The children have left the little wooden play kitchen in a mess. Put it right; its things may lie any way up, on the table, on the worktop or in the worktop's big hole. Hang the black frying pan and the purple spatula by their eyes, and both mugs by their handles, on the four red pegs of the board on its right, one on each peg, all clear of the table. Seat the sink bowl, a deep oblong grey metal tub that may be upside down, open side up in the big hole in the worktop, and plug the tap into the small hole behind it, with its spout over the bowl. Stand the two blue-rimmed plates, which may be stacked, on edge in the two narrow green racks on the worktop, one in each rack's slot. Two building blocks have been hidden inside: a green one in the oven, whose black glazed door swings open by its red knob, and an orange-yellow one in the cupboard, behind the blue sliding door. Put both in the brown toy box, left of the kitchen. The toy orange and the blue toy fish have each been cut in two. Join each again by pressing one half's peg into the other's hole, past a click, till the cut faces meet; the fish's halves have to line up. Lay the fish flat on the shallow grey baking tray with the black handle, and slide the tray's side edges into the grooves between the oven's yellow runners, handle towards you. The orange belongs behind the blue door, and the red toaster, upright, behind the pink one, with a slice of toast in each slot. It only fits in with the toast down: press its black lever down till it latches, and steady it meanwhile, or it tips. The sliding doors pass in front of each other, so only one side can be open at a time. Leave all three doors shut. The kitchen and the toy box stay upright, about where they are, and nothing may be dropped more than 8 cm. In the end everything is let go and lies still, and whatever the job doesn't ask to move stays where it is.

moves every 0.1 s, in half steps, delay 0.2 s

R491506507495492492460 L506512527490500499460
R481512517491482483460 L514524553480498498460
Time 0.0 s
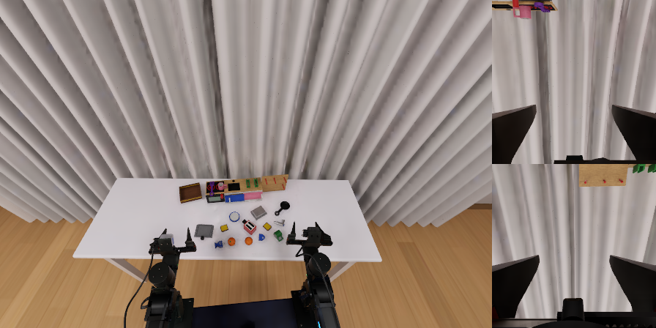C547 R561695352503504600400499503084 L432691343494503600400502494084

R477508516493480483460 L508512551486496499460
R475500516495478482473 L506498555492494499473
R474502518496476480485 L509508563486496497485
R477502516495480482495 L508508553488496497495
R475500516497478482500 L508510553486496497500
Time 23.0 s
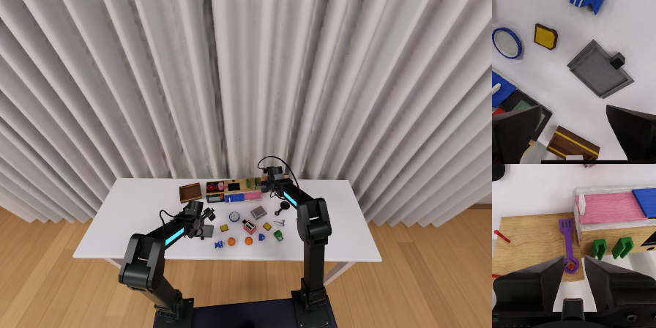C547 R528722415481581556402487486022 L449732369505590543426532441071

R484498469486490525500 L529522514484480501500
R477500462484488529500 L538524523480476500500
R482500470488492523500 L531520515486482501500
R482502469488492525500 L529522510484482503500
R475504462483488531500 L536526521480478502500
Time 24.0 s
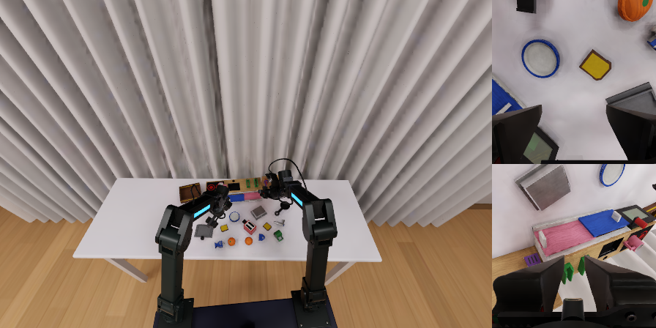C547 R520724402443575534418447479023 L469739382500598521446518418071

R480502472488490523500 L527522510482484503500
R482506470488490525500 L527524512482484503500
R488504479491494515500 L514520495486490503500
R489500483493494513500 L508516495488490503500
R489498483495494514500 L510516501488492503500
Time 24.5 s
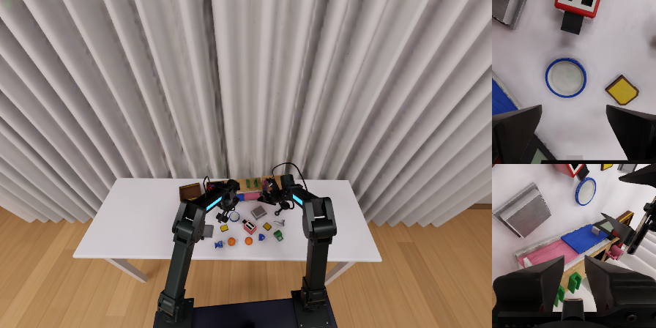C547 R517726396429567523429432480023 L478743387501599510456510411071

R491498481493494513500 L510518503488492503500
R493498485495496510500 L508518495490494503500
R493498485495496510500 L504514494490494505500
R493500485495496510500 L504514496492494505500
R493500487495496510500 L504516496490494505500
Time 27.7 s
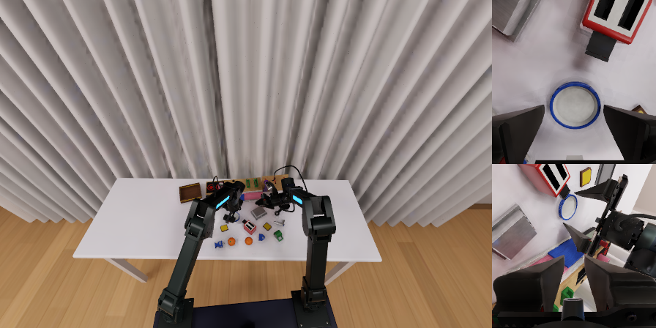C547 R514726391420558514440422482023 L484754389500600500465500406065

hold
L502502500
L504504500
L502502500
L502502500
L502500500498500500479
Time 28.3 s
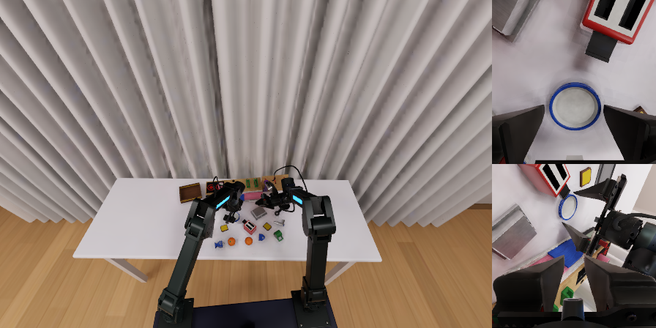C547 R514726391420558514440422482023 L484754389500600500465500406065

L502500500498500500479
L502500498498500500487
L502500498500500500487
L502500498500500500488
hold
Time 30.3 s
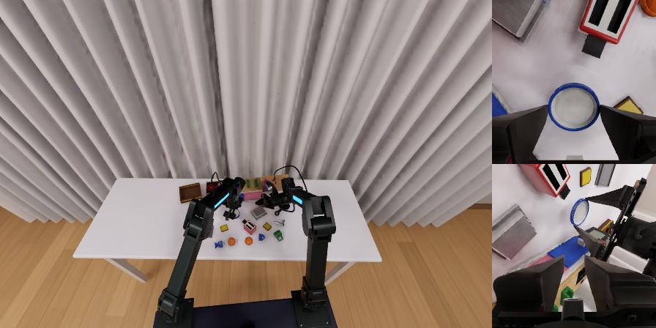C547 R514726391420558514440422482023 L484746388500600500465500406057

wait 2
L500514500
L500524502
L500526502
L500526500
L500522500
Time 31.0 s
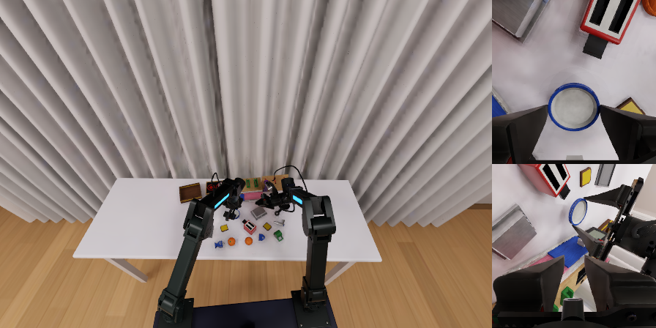C547 R514726391420558514440422482023 L484747388500600500465500406057

L500522502
L500522502
L500520500
L500518500
L500516500
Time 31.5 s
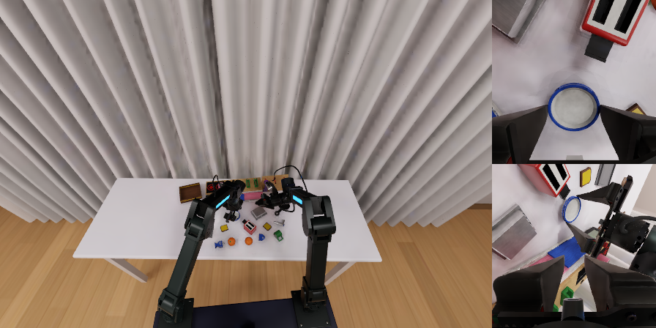C547 R514726391420558514440422482023 L484752389500600500465500406057

L500512500500500500514
L500508500500500500506
L500506500
L500506498
L500504498
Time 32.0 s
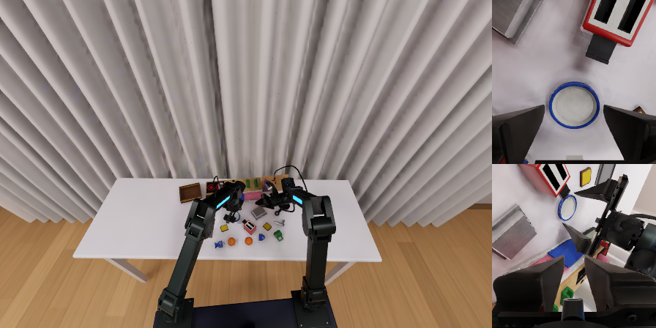C547 R514726391420558514440422482023 L484753389500600500465500406064

hold
hold
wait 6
L498500500500500500481
L498500500500500500481
L500500502500500500487
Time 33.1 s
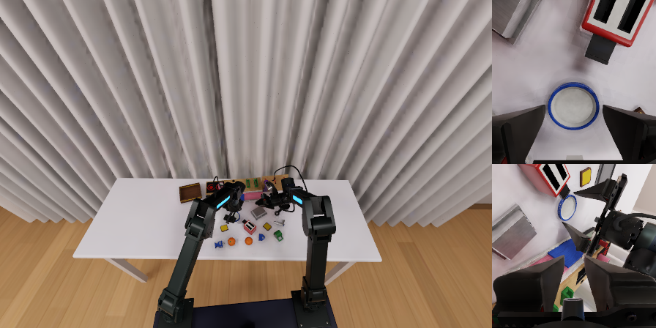C547 R514726391420558514440422482023 L484754388500600500465500406063

L500500502500500500488
L500500500500500500488
hold
L498484500
L500466500
L500454500
L500448502
L500466500
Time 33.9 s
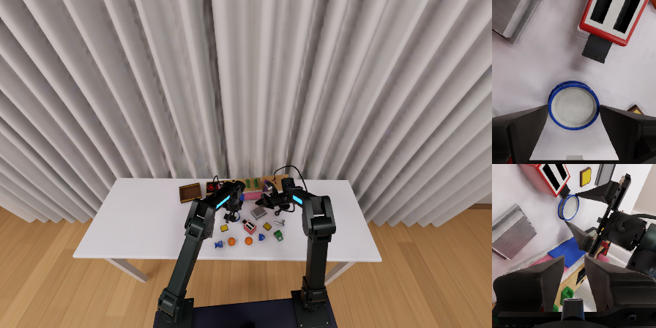C547 R514726391420558514440422482023 L484751388500600500465500406057

L500484498
L500494498
L500496500
L500494500
L500494500
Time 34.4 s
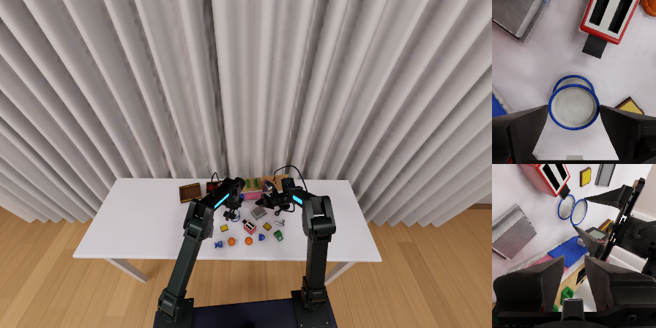C547 R514726391420558514440422482023 L484746388500600500465500406057

L500496500
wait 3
R492506501 L508496505503498486490
R484514501 L515492507508496471490
R478518502 L523488514513494461490
R478522502 L526486520515494459490
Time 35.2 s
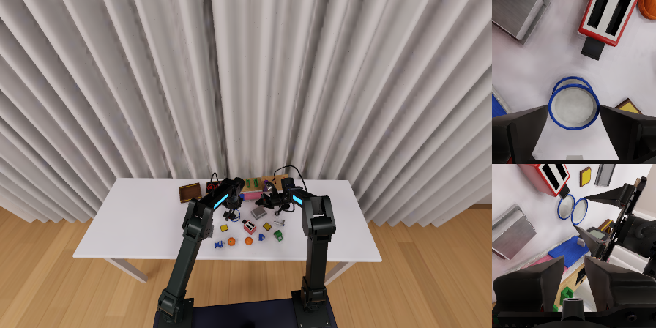C547 R514726391420558514440422482023 L484746388502600500465500406057

R480522504 L529488518513496459490
R482524505 L529488518513496457490
R484522505 L527486518513496461490
R486520505 L525486518513496467490
R488518505 L523486516512496471490
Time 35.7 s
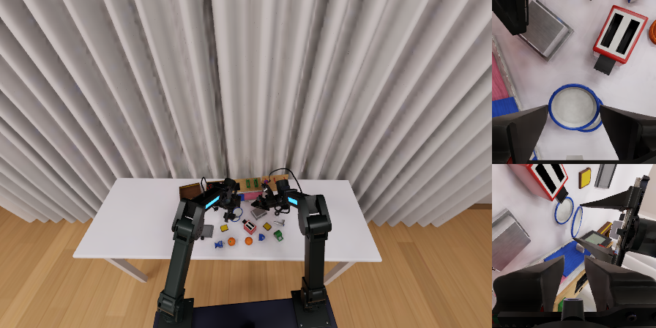C547 R508730391419557514441421481023 L489744389532594508473517405057

R488518503 L519488514510498473490
R490516503 L517488513510498475490
R490516503 L515488513510496475490
R492514503 L515488513508498479490
R496512504 L511490511507500487490
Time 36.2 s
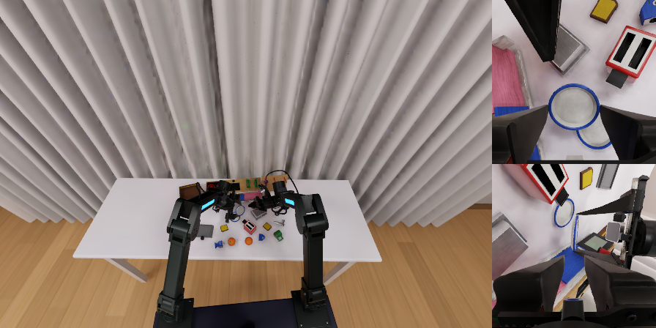C547 R505733391419557514441421481023 L492742391552584516482529406057

R500508504 L505494508504500494490
R502508504 L504496504
R500506502 L504496504
R500506504 L504496504
R502506504 L504496504
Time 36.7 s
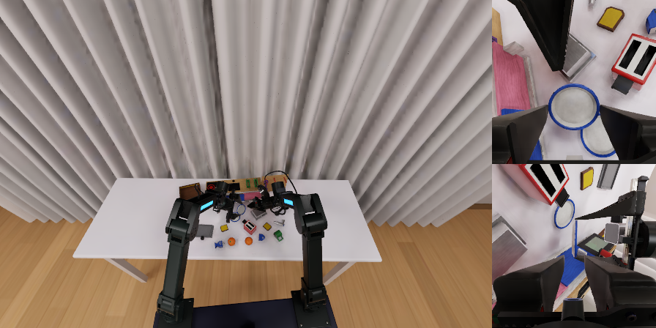C547 R504734391419557514441421481023 L494741392557580518485532407057

R502504502 L504496504
L502498502
hold
hold
hold
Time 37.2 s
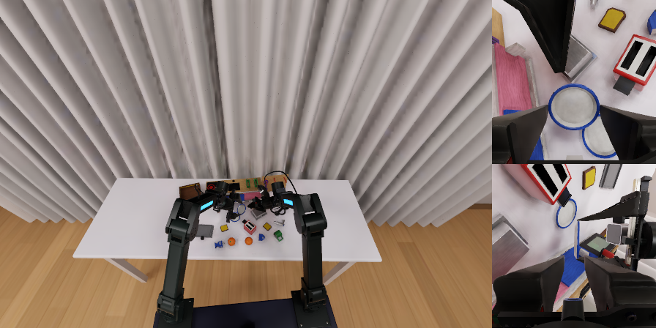C547 R504734392420558514440422482023 L494741393558579519485533407057

hold
R488508499500502502500
R480514498498502504500
R480514496
R484512499
R488508501
R486510501
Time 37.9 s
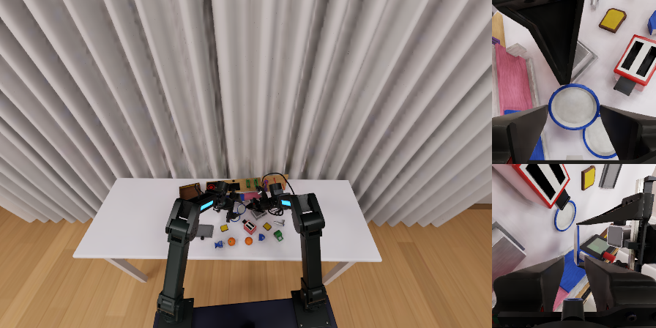C547 R501737392419557515441421483023 L494741393558579519485533407057

R486508501
R488506503
R492506503
R492506501
R494504500500500500491
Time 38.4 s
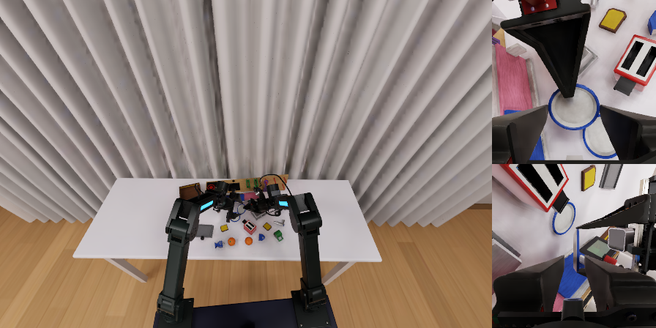C547 R498738392419557514441421483023 L494741393558579519485533407057

R496502500500500500491
R500502500500500500480
R500502500500500500485
R502504500500500498494
R504504502500502498494
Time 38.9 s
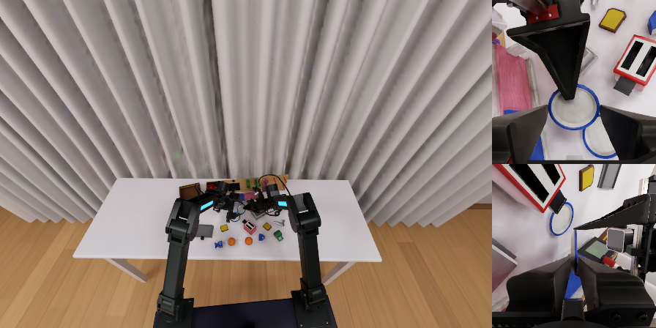C547 R497739392418556514442420483007 L494741393558579519485533407057

R504504500500500498494
R502504500
R502504500
hold
R502502500
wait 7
R502502500 L500500500500500500514
L500500500500500500512
L500500500500500500509
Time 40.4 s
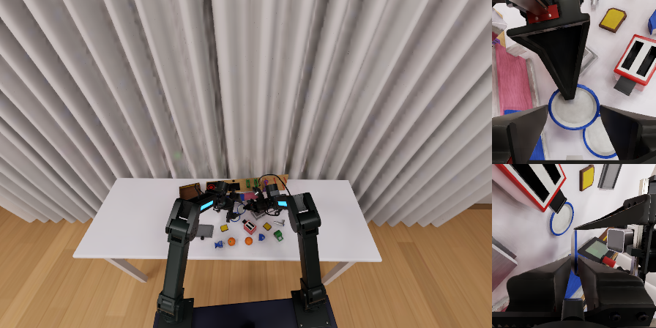C547 R497739392419556514442421482007 L494741393558579519485533407058

R492490497500498506494
R492488497502498506494 L490488499
R492490497502498506494 L480476494
R494492498 L472468494
R496492500 L473468492
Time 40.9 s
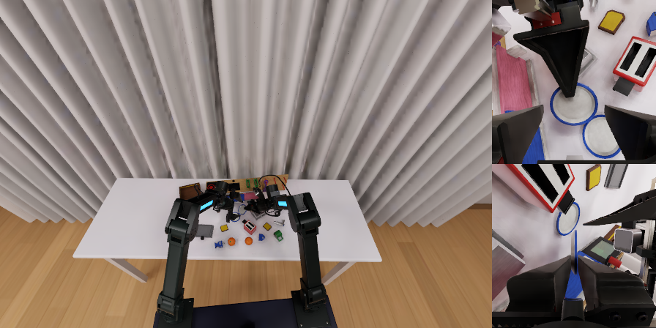C547 R498740392420558515440422483007 L493739392558579519485533407067

R500474520 L469476485506504506500
R503454540 L466484479511510513500
R508444551 L463488481517512517500
R510466531 L473492490513508513500
R510476531501502492494 L461490485517510517500
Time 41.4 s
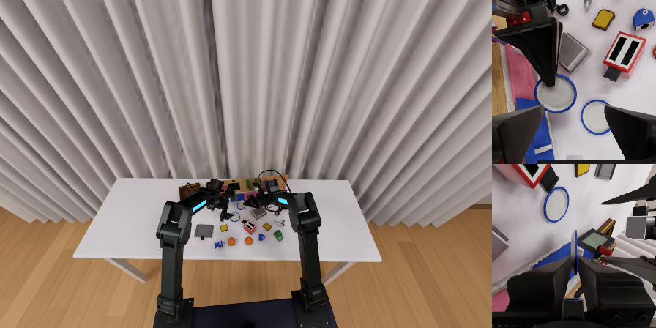C547 R497733398419556516442421482007 L487732389556580521480537409067

R511472543505506484494 L444486473522512522500
R511478539507506485494 L451488482519510520500
R510490529512508481494 L449490484521510518500
R510496525514512475494 L442492473522514520500
R508490525516510477494 L446490478520512520500
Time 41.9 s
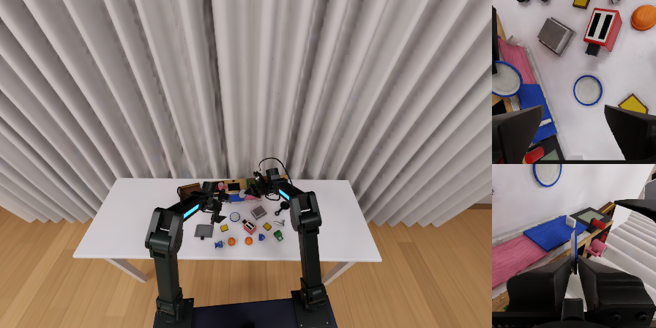C547 R498724407422559520438424480007 L478729385548583526469545416067

R508486529518510477494 L443488479520512520500
R510488531518512475494 L438490473520512520500
R510490529518512475494 L438490473520512520500
R508488527518512477494 L438490475522512520500
R512488529518512475494 L436490471522514520500
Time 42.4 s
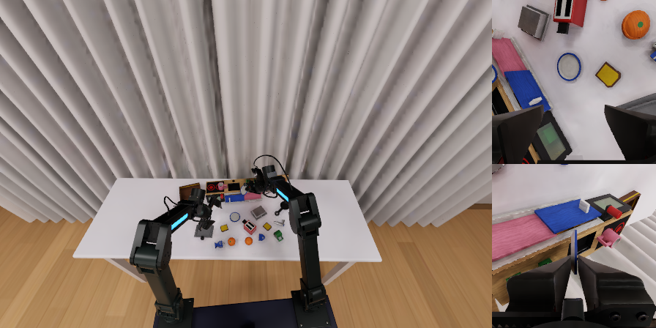C547 R500722412436569533423440477007 L464727376540585535454551427067

R510488531518512477494 L436490473522512520500
R510486529520512476494 L436490473522512520500
R510488529520512476494 L434490471522514520500
R510488529520512476494 L434490471520514520500
R512488529520512478494 L436488471522514520500
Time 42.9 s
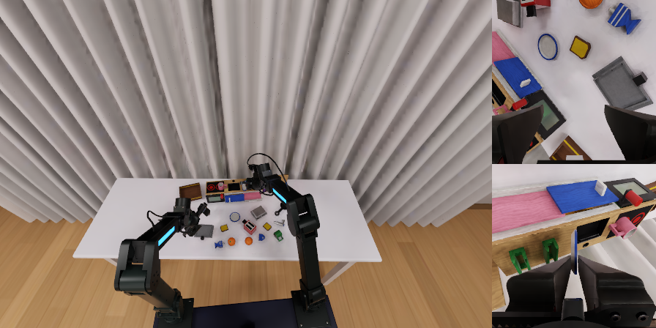C547 R500720417451574547413457477007 L449725368532584545441555440067

R512490527520512476494 L434488469522516520500
R510488527520512476494 L436488471522516520500
R510490525520512476494 L438488469522516520500
R510492523520514478494 L442486469522516520500
R512496521518512477494 L446486474521514518500
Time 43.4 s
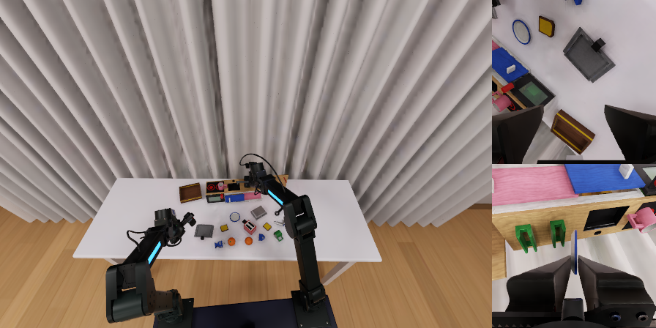C547 R501718422468573560405476479007 L433723360524580555428553454067

R511500515511510483494 L465488485515512513500
R511504513509508485494 L473490488513512511500
R509504511509508487494 L477492488511510509500
R507502511509508489494 L475492488511508509500
R507502509509506489494 L481492490509508507500
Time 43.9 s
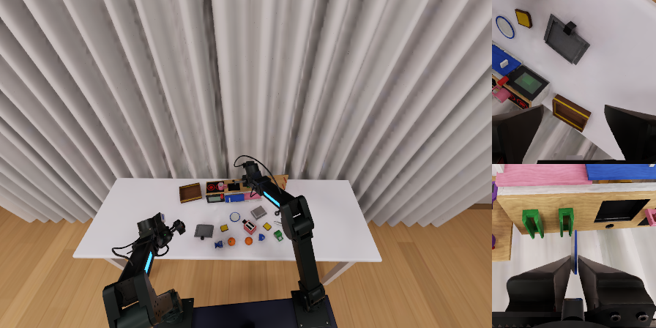C547 R502717425481570569402490483007 L423721354520576562420549466067

R509504509507506491494 L485492493507506507500
R509506509507506491494 L489492493508506505500
R507504507505506492494 L488494495508506505500
R506504504505506492494 L488494495508506505500
R506504504505506492494 L488494495508504505500
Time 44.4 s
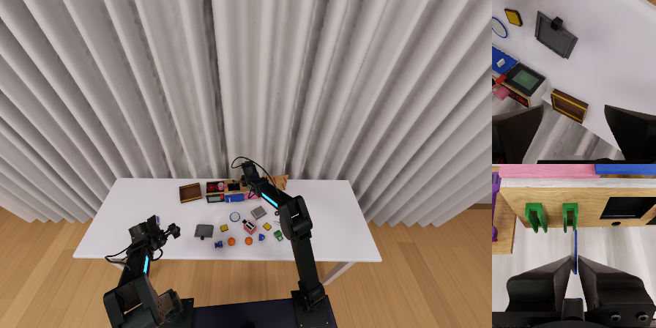C547 R502716426486568572401496485007 L418720352519574565416547471067

R507504507505504492494 L492494497506504502500
R508504505502504494494 L498494500
R508504505 L502494502
R508506505 L502494504
R506504502 L500494504
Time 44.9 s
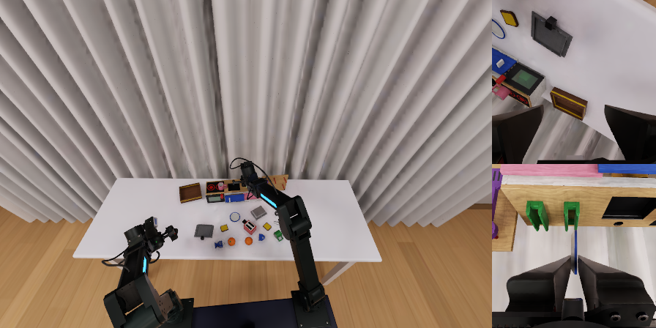C547 R502716426489566574401499486007 L416720350519572566415546475067

R504502502 L500494504
L500494504
L500496504
L500498502
hold
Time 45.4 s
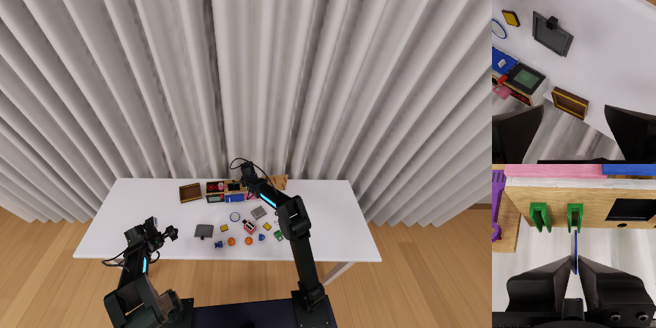C547 R503717427491566574401501488007 L416719350519572567415546475067

hold
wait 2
R500508500
R500518500
R500518500
R502518498
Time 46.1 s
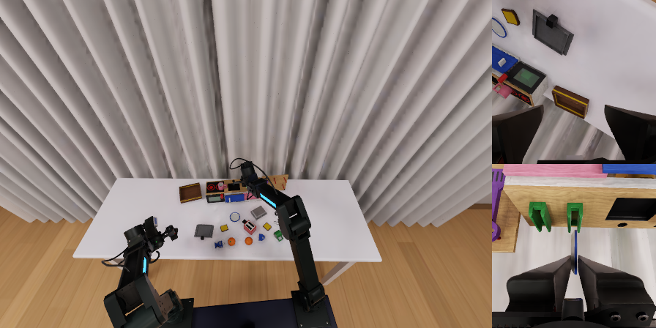C547 R503717427491566575401501488007 L416719350519572567414546476067

R500514500
R500516500
R500518498
R500518498
R500518498
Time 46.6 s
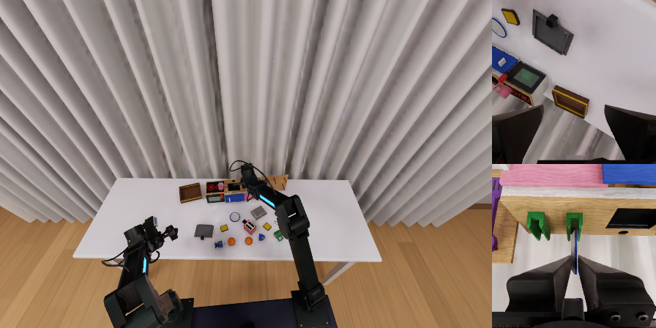C547 R503721427491566575401501488007 L416719350519572567414546476067

R502512498
R502506498
hold
hold
hold
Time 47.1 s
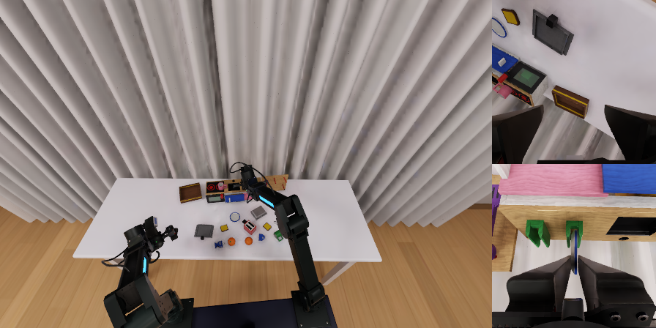C547 R503723427491566575401501488007 L416719350519572567414546476067

hold
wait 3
R500502500500500502515
R500502500500500502515
R500502500500500500511
hold
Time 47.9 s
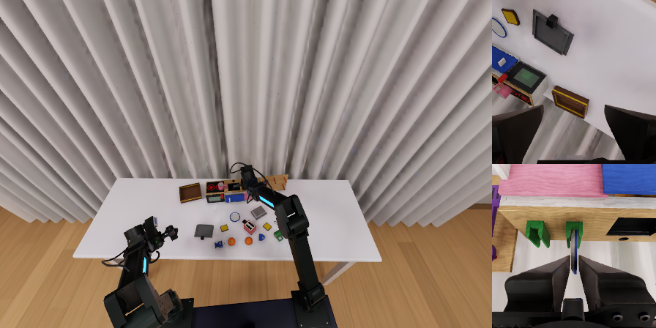C547 R503724427491566575401501488013 L416719350519572567415546476067

hold
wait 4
R501488488
R504478476
R505470468
R507468468
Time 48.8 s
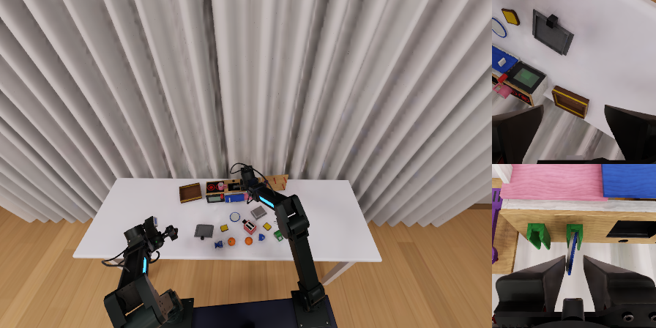C547 R503724426491566574401501487019 L416719350519572567415546476067

R485490459490496499500
R464510447482492497500
R462518451482492497500
R459530463486492499500
R456538474488494499500
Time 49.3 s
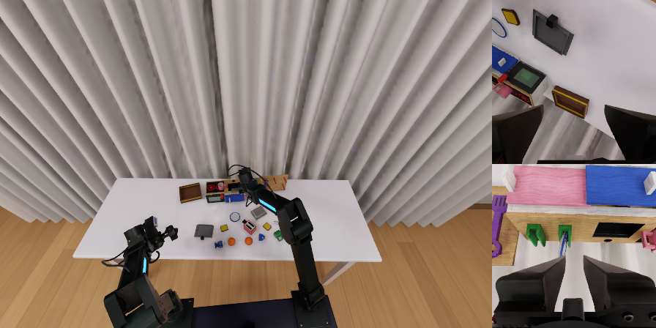C547 R499721416490570571401501484019 L416719350519572567415546476067

R456542476488494499500
R452546474486494499500
R455544480488494499500
R459544481488494499500
R475528486492496499500
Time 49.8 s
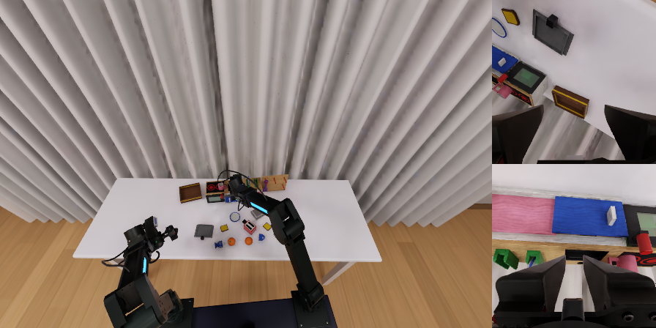C547 R490728411488575565402501480019 L416719350519572567415546476067

R481520488494498500500
R481518490494498500500
R479522486492496499500
R483522487492496497500
R487516489494498500500
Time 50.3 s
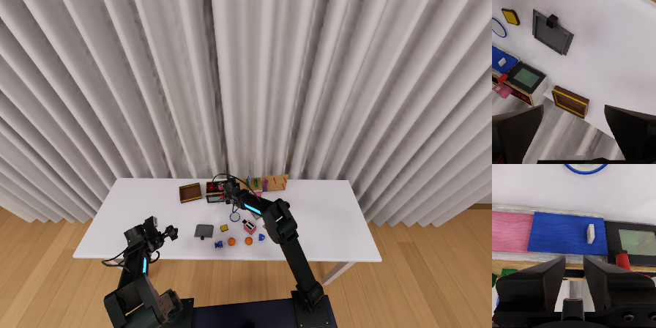C547 R482735408486579560403501477019 L416719350519572567415546476067

R489514491
R491512491496498500500
R491512491
R489512491494498500500
R493510493
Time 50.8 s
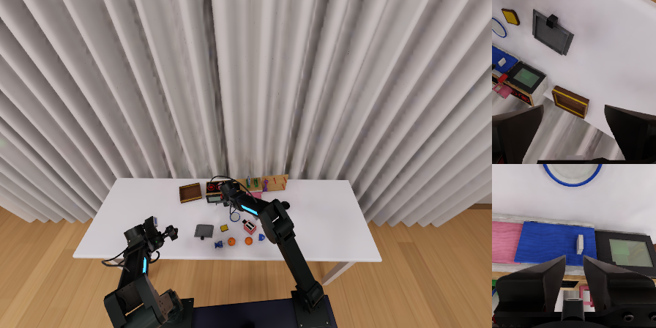C547 R479738407486581558403500475019 L416719350519572567415546476067

R496506494
R500504494
R500504496
R500504496
R500504496
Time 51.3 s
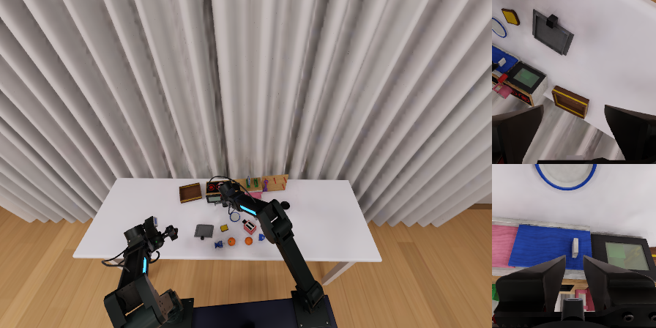C547 R478739406486581556403500475019 L416719350519572567415546476067

R500502496
hold
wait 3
R500510506
R497518512
R495524516
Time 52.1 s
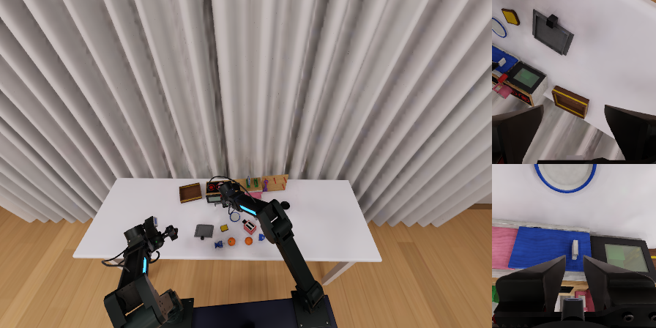C547 R478740406486582555403500475019 L416719350519572567415546476067

R496522520
R499514518
R499510514
R513504511
R527500510
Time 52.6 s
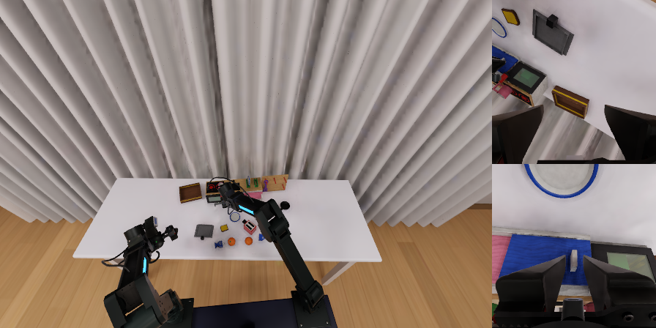C547 R477745408486582555403500475019 L416719350519572567415546476067

R547496510
R557490515
R567490517
R565492517
R555490514
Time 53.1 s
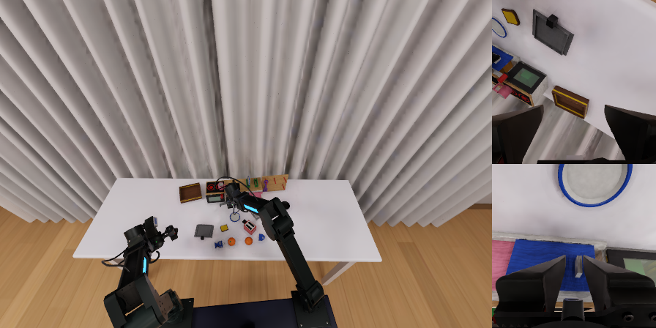C547 R485746408485583554403499475019 L416719350519572567415546476067

R531490513
R523490510
R523492510
R529492510
R527492510
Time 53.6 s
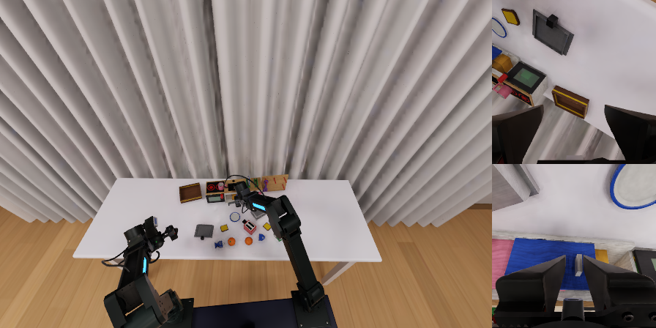C547 R494746410485583554403499475019 L416719350519572567415546476067

R523492508
R521492510
R517492509
R519492510
R517492507
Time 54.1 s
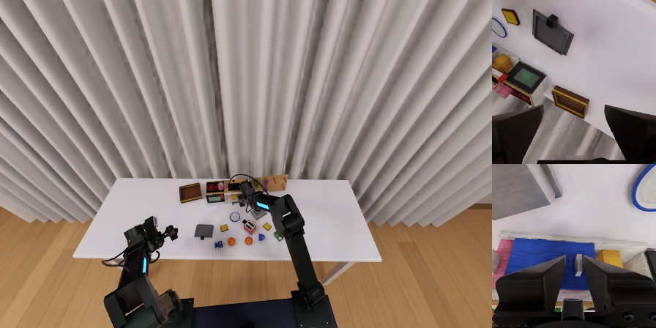C547 R500746411485583554403499475019 L416719350519572567415546476067

R511492507
R506492506
R506492506
R506492506
R506494506
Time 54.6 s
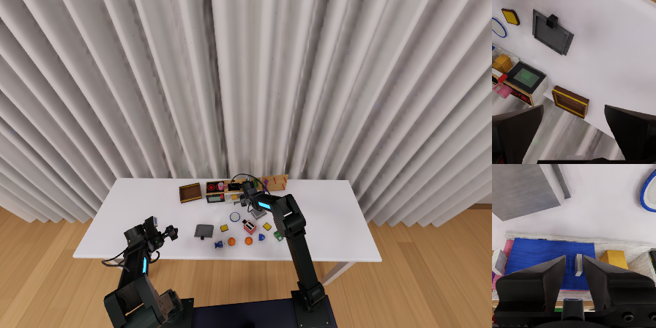C547 R502746411485583554403499475020 L416719350519572567415546476067

R504496504
R502496502
R502496502
R502498502
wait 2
R496498502 L520508520504500504469
R488498499 L541516539507502511469
R490498501 L533512539507500511480
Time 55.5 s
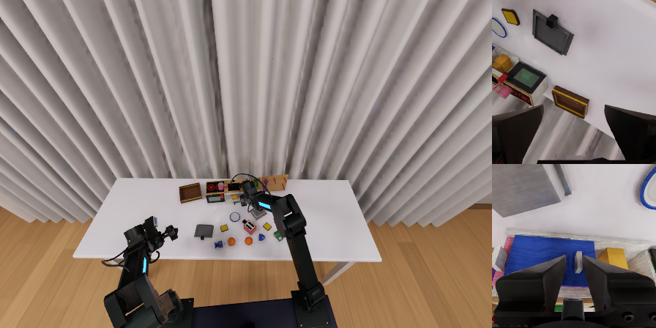C547 R502745411485582555403499474020 L417719351519571567414546476062

R493496493 L529510542507498511500
R493494487 L536514547507498513500
R493494485 L531512539507498511500
R494486479 L529512540509496511500
R494480469 L536514547509498513500
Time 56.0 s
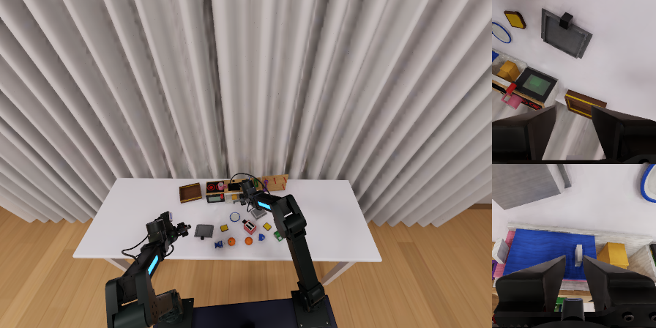C547 R501743412486581557403501475020 L427723359517570569411541481037

R494482473 L531512539507498511500
R513480465500500502500 L525508538507496509500
R534480453502502502500 L527508542509496511500
R542476453506504502500 L533510545509498511500
R545474459508504505500 L533508545509498511500
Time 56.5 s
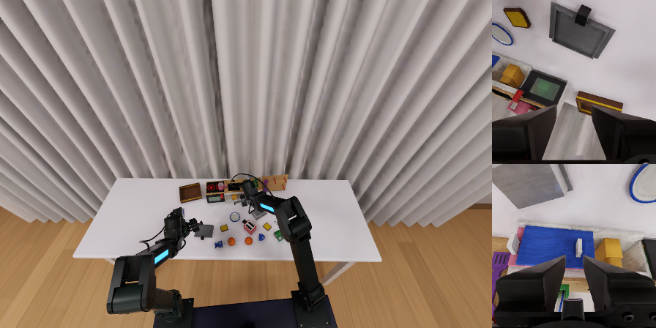C547 R504738406487581557403501476020 L437728368513568572407534485037

R550480458508504505500 L534508547509498511500
R549482460506502504500 L533508545509498511500
R549484462506502502500 L533508545509498511500
R551486460506500502500 L535510545509498511500
R549488462504500504500 L533510541509498511500
